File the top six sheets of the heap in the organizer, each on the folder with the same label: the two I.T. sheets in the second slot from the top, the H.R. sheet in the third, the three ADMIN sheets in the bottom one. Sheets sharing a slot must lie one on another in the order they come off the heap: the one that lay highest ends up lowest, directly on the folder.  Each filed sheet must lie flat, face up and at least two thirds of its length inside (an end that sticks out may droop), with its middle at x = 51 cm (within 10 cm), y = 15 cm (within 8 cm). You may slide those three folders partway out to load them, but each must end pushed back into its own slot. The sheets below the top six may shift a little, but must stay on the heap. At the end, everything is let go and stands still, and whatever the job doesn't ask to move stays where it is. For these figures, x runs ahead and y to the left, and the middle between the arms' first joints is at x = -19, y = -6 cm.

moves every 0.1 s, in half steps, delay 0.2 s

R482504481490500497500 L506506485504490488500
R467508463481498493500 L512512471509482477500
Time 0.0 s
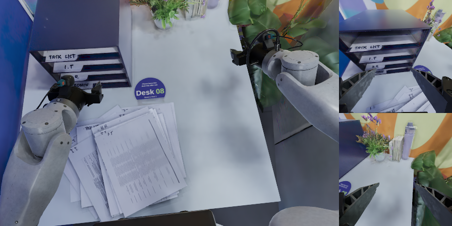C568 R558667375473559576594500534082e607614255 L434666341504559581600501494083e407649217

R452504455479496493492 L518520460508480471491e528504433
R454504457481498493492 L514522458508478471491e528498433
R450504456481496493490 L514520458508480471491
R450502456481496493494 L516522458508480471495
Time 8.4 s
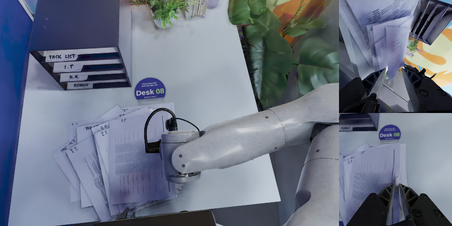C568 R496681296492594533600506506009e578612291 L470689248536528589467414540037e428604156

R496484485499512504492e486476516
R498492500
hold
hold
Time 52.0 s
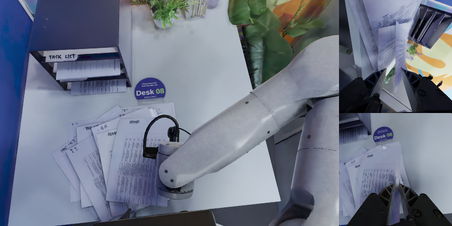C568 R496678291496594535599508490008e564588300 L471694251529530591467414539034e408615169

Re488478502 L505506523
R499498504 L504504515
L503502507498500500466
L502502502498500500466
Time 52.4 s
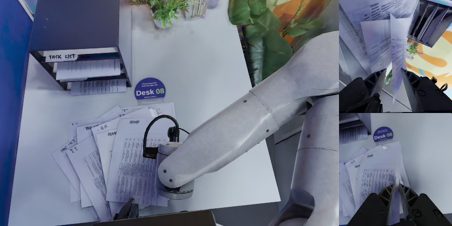C568 R496678291496594535599508490008e563587301 L472694256530528591468413537034e408618170

L500500500500500500481
L500502500500500500492
L500500500500500500492
L500500500500500500492
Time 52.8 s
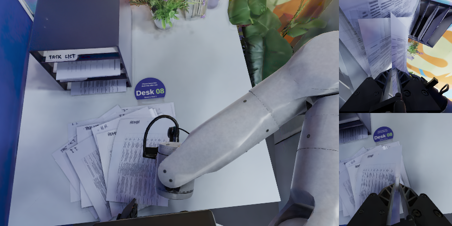C568 R496678290496594535599508490008e563586301 L472694256530528591468413538009e408618170

R494504511502498500492 L491492507498498514492
R487510520502494500492 L482484514498498530492
R477516531502490500492 L475480523495496532492
R469520536500492500492 L468484526494494529492
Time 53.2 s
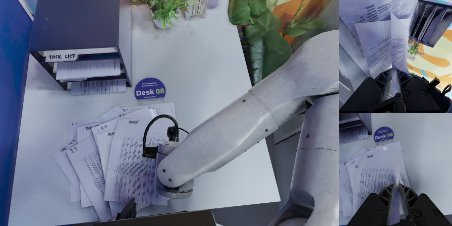C568 R495678292495594535599508491008e562586301 L471694257527532591475411538009e408617169

R460524543498494500492 L461488533495494523492
R451524545498494500492 L454494538493494517492e473496518
R456518540498496500492 L459496534496496512492e473498520
R456516542498496500492 L461496535497496510492
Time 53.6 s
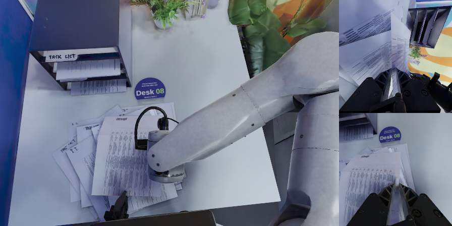C568 R488683299493594534600508498008e559588302 L464692263516541590491410542009e406614170

R449516545496494501492 L454500538494494511492
R458512540 L461498535497496510492
R458512542498498500492 L460498537497496508492
R449512547498496500492e471534502 L456500540495494507492
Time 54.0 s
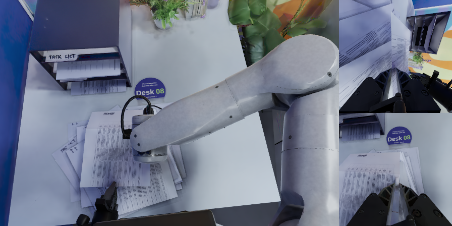C568 R478686308492595531600508502008e553592303 L455691270509545589496411545009e401614173

R458508542e480534499 L462496537497496506492
R460510541498498502492 L464498537497496504492
R453508548 L459500545497496504492
R461504543500498500492 L464496539
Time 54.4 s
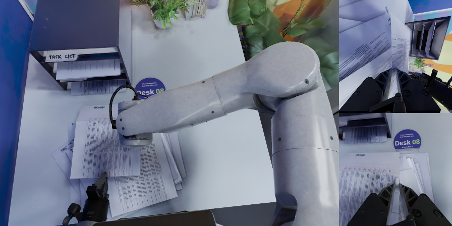C568 R469689316491595529600508506008e547597303 L447692277505549587498413549009e399614176

R463502545 L466498540501498504492
R456502552500496500492e466524497 L463502547500496502492
R465500544e476524497 L470500538
R470504542 L472502540502498502492
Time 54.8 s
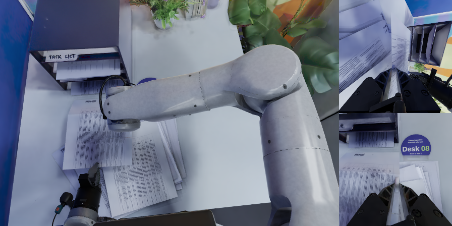C568 R461690325490595528599508509008e541599303 L440692286502549587497413549009e397616179

R466504554500498500492 L469508548500496502492
R475504563 L475504559
R487506561498502502492 L487504561498500500492
R496510558496502499492 L494506558
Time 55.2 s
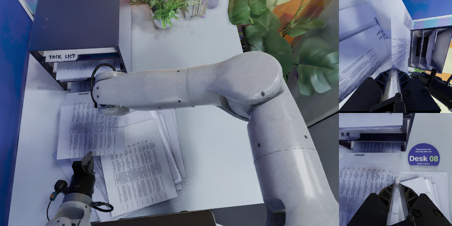C568 R455691335489595528599508510008e534602302 L434693295500549587498413549009e396621183

R498512556496502499492 L496504556496500501492
R502502543498502500514e489518494 L496508556492500501492
R506490531500502500512e498512498 L495504560490500499492e504538539
R529480508498502502509 L495504562490500499492
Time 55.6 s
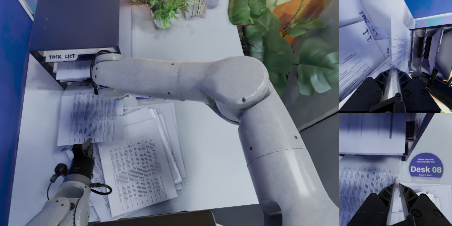C568 R455693345490596526599507510010e532603301 L434695306500554584497416554009e396628190

R557474496 L495502564492500499492
R549478497 L497500546
R548486487 L498500542496500499492
R555490471 L500510544490500499492
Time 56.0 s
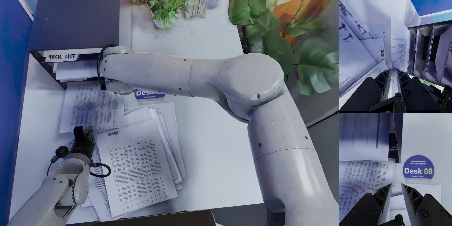C568 R463689345490596525599508509019e539602302 L432696317500559581497419559009e396635199

R559492472 L499504550494500499492
R554498463502498498500 L499502550494500499492
R550504451505494497500 L499506550492500501492
R546506446503494496500e554508490 L499504552494500501492
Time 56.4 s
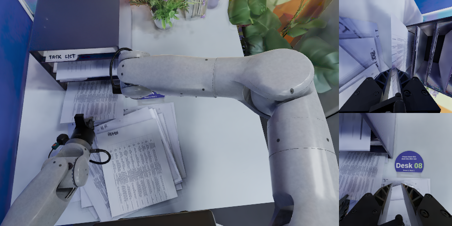C568 R471688340489596525599509510019e549601302 L432698325501564577496423564009e397639206

R542506445502494498500e550510489 L499504550496502499492
R535506438502494500500 L499506550496502499492
R533506438504494499500 L497506548496500499492e520524541
R533510436503494496500 L499504548496500499492e523522540
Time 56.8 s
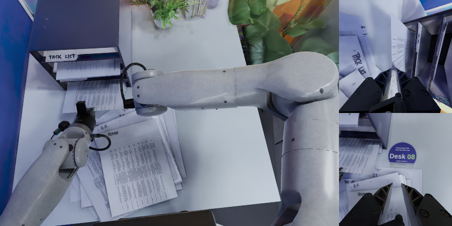C568 R479688329490595528599506514019e559601301 L432699334501568574497426568009e399643215

R532512432503494496500 L497506550
R527510441503496496500 L497502546
R525514439501494496500 L500506542498500500492
R523514437503494496500 L500506542
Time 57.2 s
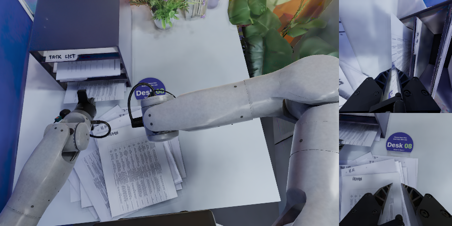C568 R485690316490595531598504518019e565601299 L431701344501569572497428569009e403647223

R519512452 L499502532
R512512459500496498500 L500504526498500500492
R511512463 L501506524
R512512459500496498500 L501502524
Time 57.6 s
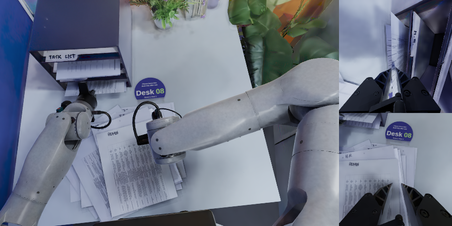C568 R489692305491594533598502522019e566603299 L431702351501570571496429570009e405648230

R509508469 L499504520
R506508475 L500504516
R503506478500498498500 L500502512
R503506480e487492506 L503500510
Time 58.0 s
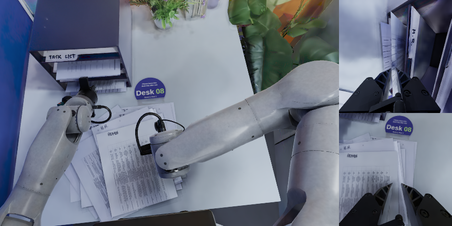C568 R491694299491594533597501523019e566604298 L430703356501571571496429571009e407649234

R503506482e487488506 L501502510
R501502492 L501502506
R501506496 L502500502498500500518
R500512498 L502500500498500500518
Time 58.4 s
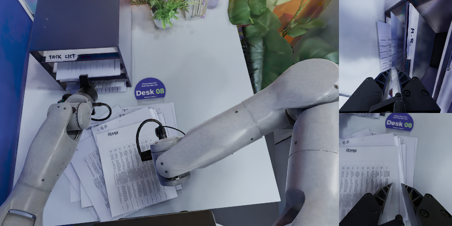C568 R491695296492594533597500524019e564604299 L430703357501571571496429571009e407649236

R500512500 L502500502500500500513
R500506500
Re493492503
Re493490503
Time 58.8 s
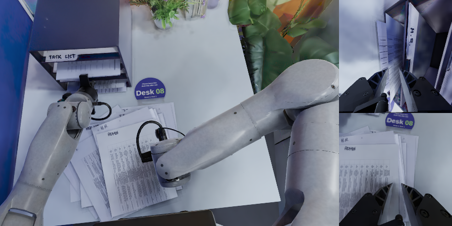C568 R491697296492594533597500524019e564604299 L430703357501571570496430571026e407649236

hold
hold
hold
hold
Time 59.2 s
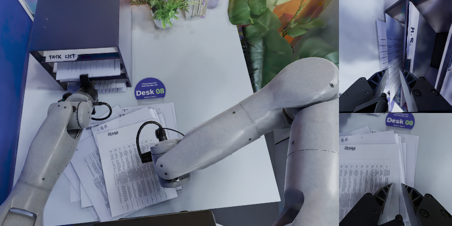C568 R491697295492594533597500524019e563603300 L431703357501571570496430571026e407649236

hold
hold
hold
hold
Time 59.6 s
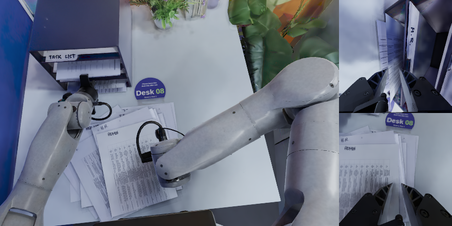C568 R491697296492594533597500524019e563603300 L431703358501571570496430571026e407649236

hold
R500510502502496500500 L500484484500500500506
R499522506502494500500 L503468466500500500506
R500524502 L504468446500500500505
R500520500 L503474434
R500514498 L504486446
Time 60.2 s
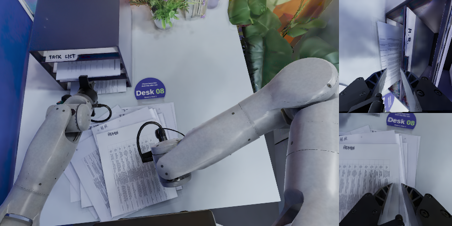C568 R491700297491594534597500526019e563604300 L431698352501570571496429570032e405648231

R500512498 L506490446502500498500
R500512498 L511490435505500497500
R500510498 L511496441
R500504500 L512496441505500497500
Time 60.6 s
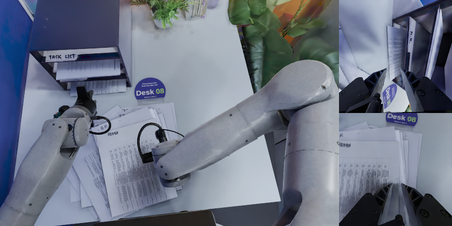C568 R491702297491594533596500526019e562605299 L433695342502569572495428569033e402646223

L515490436509498495500e504490428
L514500443e507492440
L516500446505498495500
L519492438511498494500
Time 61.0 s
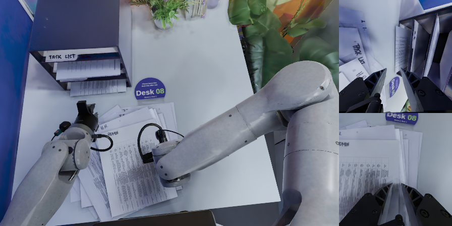C568 R491703297491594533596500526019e562606299 L436694329503567574493426567033e401643209

L516502446505500495500
R498500500500498500480 L516502448503500496500
R498500500500498500480 L521494440509498495500
R500500500500500500493 L517502452505498495500
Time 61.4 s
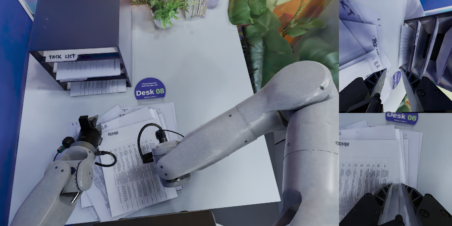C568 R491703296491594533596500527008e562606299 L440693319505561579490422561033e402640198

R500500500500500500492 L517504450503500492500
R500500500500500500492 L520494442509500493500
L517504454
L517504454501498494500e518482458
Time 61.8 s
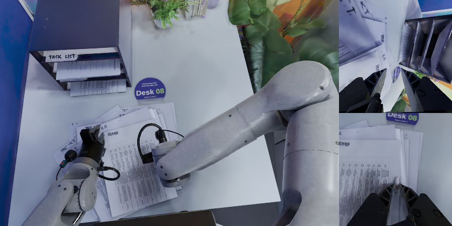C568 R491703296491594533596500527008e562606299 L444692308506555583486418556033e404635189

L524496445507498491500e524472449
L528502431505498491500
L526504431503500492500
L528504433503500492500
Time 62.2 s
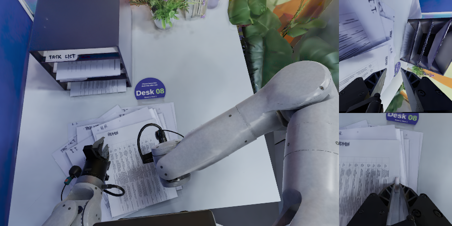C568 R491703296491594533596500527008e562606299 L447692298508551585481417552033e407630179

L526506435501498492500
L529506438501498490500
L531506438501498490500
L531508438499498492500
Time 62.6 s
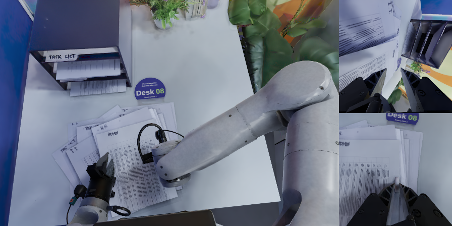C568 R491703296491594533596500527008e562606299 L453691287510547588476416548033e409623172

L531506440497498492500
L531506442499498490500e524474473
L530506444499498492500e524476475
L529510441499496492500
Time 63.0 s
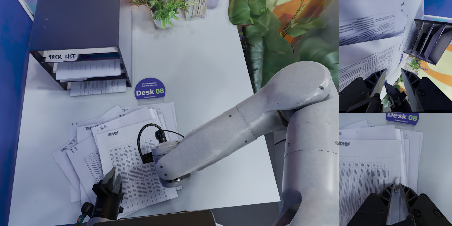C568 R491703296491594533596500527008e562606299 L459691275511545588470417546033e413617167

L528506443501498492500
R500492500 L527508441501500494500
R500484500 L524508443501500494500
R500472498 L520510442503502496500e492490501
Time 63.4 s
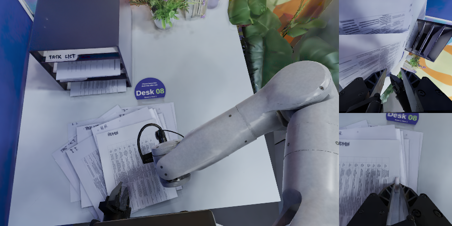C568 R491703296491594533596500527008e562605299 L464692264512543590466417544033e416613163

R498462498500502502492 L516510444504504499500e487494504
R499450496500508502492 L513514449506506501500
R499444494499512504493 L512514455508506501500
R497446490501518506492 L510514461508504501500
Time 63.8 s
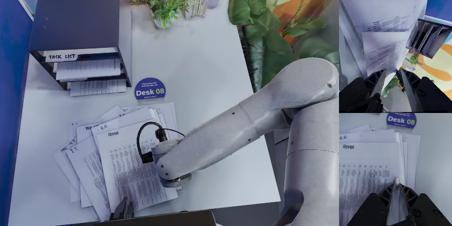C568 R492696296492594533597500524008e563602300 L467693254514539591465416541033e416612163

R502456488501520504492e495474505 L506512471508504499500e493514509
R500470488499512504492e491472507 L505510482e486514512
R499474492499510504493 L504508486504504501500
R503478490500514502492 L502504486
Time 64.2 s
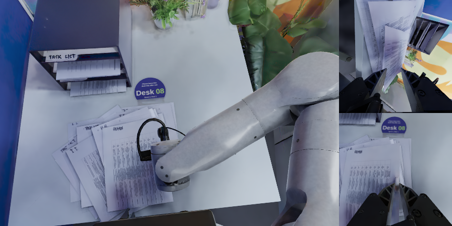C568 R492688294493594534599503512008e564599300 L469695248516534593466414537033e416613163

R501480490500514502492 L502506488502502500500
R497484490499510504492e485472506 L503504490504502501500
R497488492499506504492e481466507 L503502494
R501488496502504500492 Le486508510
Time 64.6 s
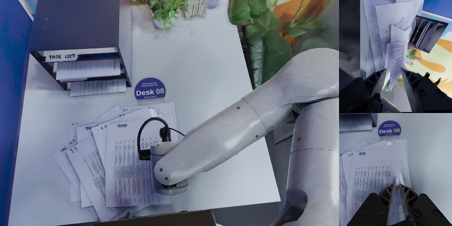C568 R492684292495594534600505501008e562596301 L469696246517531594468412535033e415615164

R503488494502508500492 Le482508512
R501486490500508502493
R497488492500506502492e485476504
R499492496e485476504
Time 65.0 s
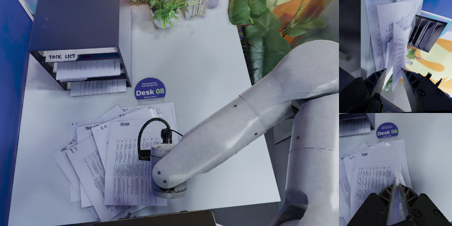C568 R493682291496594535600506496008e560592302 L470696245517530594468412535033e414616165

hold
hold
hold
hold
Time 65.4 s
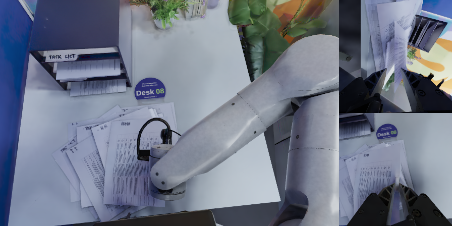C568 R492681290496594535600507495008e559590302 L470696245517531594468412535033e414616165

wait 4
L497506522500502502500
L496514544500506502500
L497510546
L501506536
Re490482503 L503504523
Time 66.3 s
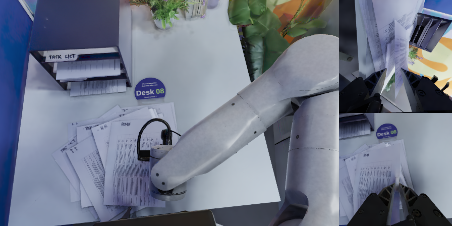C568 R492681290496594535600506495008e558590302 L469698251520531593470412536033e413618167

Re488480502 L502502516
R499498504 L501500510500498500467
L501500506500498500467
L502500502500500500482
